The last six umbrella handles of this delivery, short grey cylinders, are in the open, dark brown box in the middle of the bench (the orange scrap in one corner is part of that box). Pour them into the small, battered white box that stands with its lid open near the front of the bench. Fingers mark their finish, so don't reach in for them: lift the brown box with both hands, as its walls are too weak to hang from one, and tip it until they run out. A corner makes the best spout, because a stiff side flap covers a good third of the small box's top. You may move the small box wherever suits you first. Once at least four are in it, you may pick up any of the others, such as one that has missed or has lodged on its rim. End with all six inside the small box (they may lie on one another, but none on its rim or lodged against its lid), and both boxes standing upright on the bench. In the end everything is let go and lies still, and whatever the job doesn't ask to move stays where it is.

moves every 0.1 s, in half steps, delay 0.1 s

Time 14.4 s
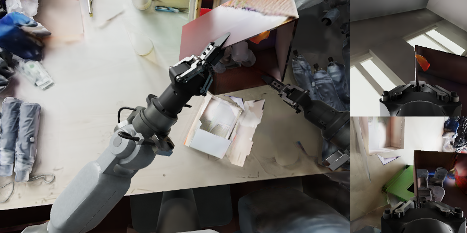C587 R553635284440550563445418513004e639554165 L522596294564464568565572477005e419626173

R501492506 L496494502
R501494506 L498494502
R502496504 L498496502
R502498504
R500498502
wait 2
R501502492514500499497 L499500470514500499496
R500506482528500499497 L498500440528500501496
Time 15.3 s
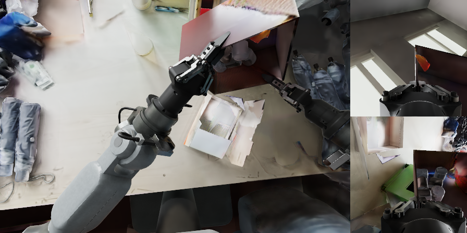C587 R553634285440547565445417510005e639554164 L521594293563461568566572480005e419626172

R503522466528500501497 L503518424530502501496
R503528464528500501497 L503526424530502501496
R503526466526500500497 L503526430528502503496
R501522470524500500497 L502524436526500502496
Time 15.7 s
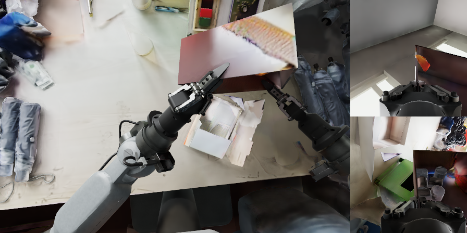C587 R553634281440531574445417490005e639556163 L521594279563446557567575497005e417625167

R502514478518500500497 L500518452520500502496e500498484
R501512484512500499497 L499516468512500501496
R501506490510502499497 L500508476510500501496
R501506490510502499497 L500508480508500501496
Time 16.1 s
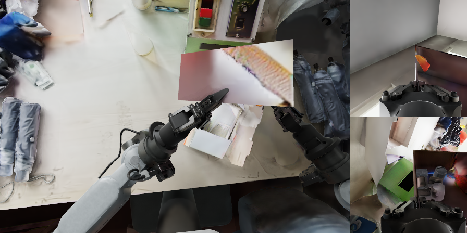C587 R553635277440521577445419479005e638559162 L521596269563439549566575508005e417625164

R501506490508500501497 L500508480508502501496
R501506490508500501497 L500508478510502501496
R501504490508500501497 L500508480510500501496
R501506490508500501497 L500510480508500501496
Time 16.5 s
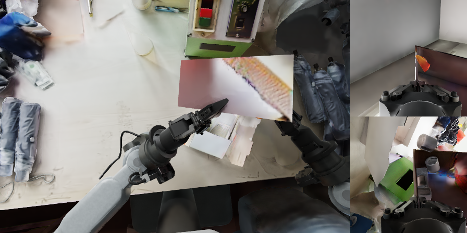C587 R553635275440515578445421473005e637562161 L521597265563436544566574513005e417625164

R501506490508500499497 L498510480508500501496
R501504490510502499497 L498510480510500501496
R501506490508502501497e479534464 L500510480510500501496
R501508492508500501497e474538459 L500512482508500501496
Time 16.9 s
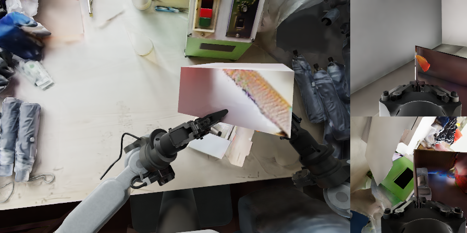C587 R553635274440510579444424467005e635566158 L521597260563433539566573518005e417625164

R503504492510502501497 L500510482510500501496
R501502492510502501497 L500510482510500501496
R501504492508502501497 L500510484508500501496
R501504492508500501497e471534465 L498510484508500501496
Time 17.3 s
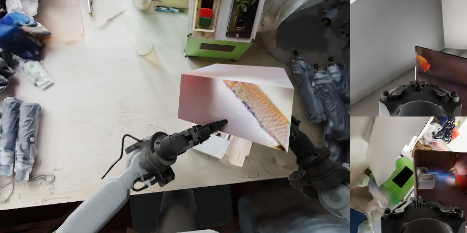C587 R553635272440504580444426462005e631572152 L521598256563430534566571523005e417625165

R501504492508500501497e466540459 L498512484510500499496
R503504492510502501497 L500512482510500501496
R501504494510502501497 L500510484508498501496
R499504494508500501497 L498510484508498501496
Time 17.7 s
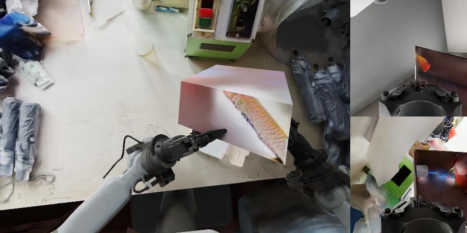C587 R553635271440498580444429456005e626578147 L521600252563428529566569528005e417625165

R499506492508500501497e467534471 L498512484510500499496
R501506492508500501497e459538466 L498514484510500499496
R502504496506502501497 L501510492
R500502498 L498504498
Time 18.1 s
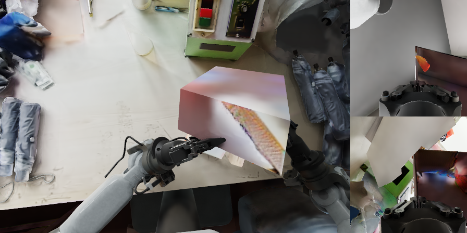C587 R553636269440493580444432452005e621584143 L521602248563426524566567533005e417625166

hold
Re491508491
Re491506491
hold
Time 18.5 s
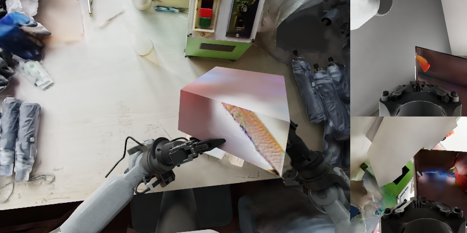C587 R553635269440492580444433451004e620585142 L521602248563426524566567533005e417625166

hold
hold
hold
hold
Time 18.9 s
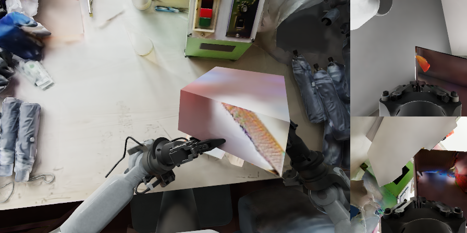C587 R553635269440492580444433451004e619585141 L521602248563426524566567533005e417625166

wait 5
R499492506490500501497 L500484522490500501496
R499482514478500502497 L500468542480500500496
R498466522470498501497 L498448564470500499496
R498462526462498500497 L497440578464500501496
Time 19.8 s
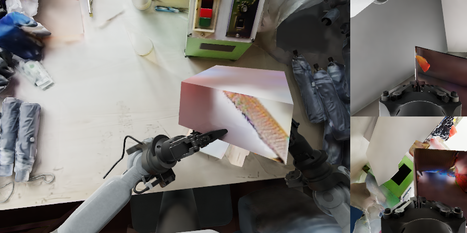C587 R553634271441500581444427460005e622580142 L521598254563429532566570526005e417625165

R495460532460498498497 L496440590460500500496
R495462534456498498497 L495446598458500500496
R493466535456496498497 L493456600458500500496
R489466535458496498497 L491460600460498500496
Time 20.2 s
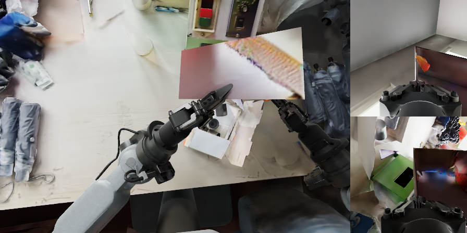C587 R553630278441526576445418486005e630566146 L521590273563443553566575501005e416625164

R464468523458496498497 L464468583460498500496
R439466508458496498497 L439472569458498500496
R408468493460494498497 L407482552458496500496e465484485
R391470488460492496497 L390486542460494500496e456478478
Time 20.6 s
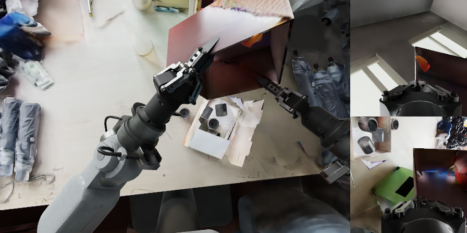C587 R545626281440550563446417514005e636560158 L513587290563464569566571477005e414624166

R379480481462490494497 L373502530462496496496
R375484480465490491496 L365514526464496495496
R376498474465490487496 L366532520464496495496
R378506475469488485496 L368540518466496495496
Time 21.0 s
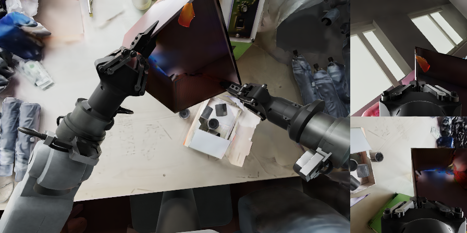C587 R522624277440567544445426538006e640550191 L488590295560483578570558459005e403617161

R382518475469486485495 L372556514464496495496e459462462
R384526475467486487496 L374566514464496497496e467466467
R387536481467486491496e380460664 L378578515464494497496
R391540486467488493496e383492634 L382584515462494498496
